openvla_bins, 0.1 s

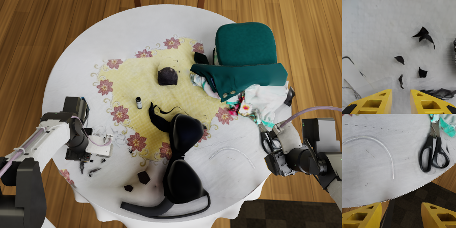R 302 121 781, -17 8 98, 92 -35 18, 38. L -278 125 912, -1 42 91, -4 91 -42, 16. Camera 904, 1 -45 -90

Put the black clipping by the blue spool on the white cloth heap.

128 128 128 128 128 128 105 128 129 128 128 129 127 45
